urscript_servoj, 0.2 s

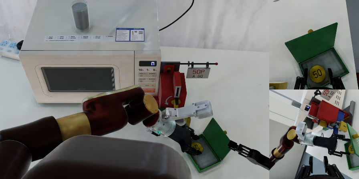R joints -24 59 8 -97 96 38 43, 397 -259 174, 54 83 -12, 31 -33 -89, 26. L joints -69 6 91 -59 -48 25 -33, 473 -183 34, 5 -69 -72, -100 -7 0, 48. Camera -46 -22 939, 63 5 -78, 8 -100 0
servoj([-0.4113, 1.0350, 0.1435, -1.6980, 1.6812, 0.6699, 0.7430]) # right
rq_move(163) # right
servoj([-1.2105, 0.0998, 1.5923, -1.0231, -0.8305, 0.4396, -0.5700]) # left
rq_move(83) # left

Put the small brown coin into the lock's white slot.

rq_move(162) # right
servoj([-1.2026, 0.0930, 1.5988, -1.0047, -0.8246, 0.4247, -0.5742]) # left
rq_move(84) # left
